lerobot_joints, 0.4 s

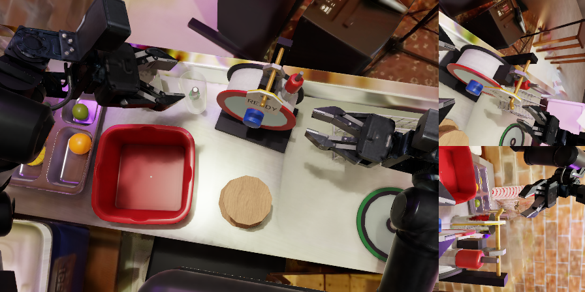R joints 5 -13 -9 -124 -9 30 82, 379 -119 250, 20 97 -13, 98 -20 -2, 33. L joints -24 41 -6 -145 15 87 -66, 389 140 317, 31 -72 -63, -92 -39 0, 56. Camera 183 25 802, 22 4 -97, 17 -99 0
{"right_j1.pos": 4.9, "right_j2.pos": -13.0, "right_j3.pos": -9.4, "right_j4.pos": -123.6, "right_j5.pos": -8.5, "right_j6.pos": 30.3, "right_j7.pos": 81.9, "right_grip.pos": 31, "left_j1.pos": -23.5, "left_j2.pos": 40.5, "left_j3.pos": -5.9, "left_j4.pos": -145.1, "left_j5.pos": 15.4, "left_j6.pos": 86.5, "left_j7.pos": -65.7, "left_grip.pos": 52}

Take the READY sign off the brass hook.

{"right_j1.pos": 3.2, "right_j2.pos": -16.5, "right_j3.pos": -5.6, "right_j4.pos": -120.2, "right_j5.pos": -13.9, "right_j6.pos": 26.5, "right_j7.pos": 77.9, "right_grip.pos": 28, "left_j1.pos": -45.2, "left_j2.pos": 30.3, "left_j3.pos": -29.6, "left_j4.pos": -128.8, "left_j5.pos": 14.8, "left_j6.pos": 81.4, "left_j7.pos": -64.4, "left_grip.pos": 36}
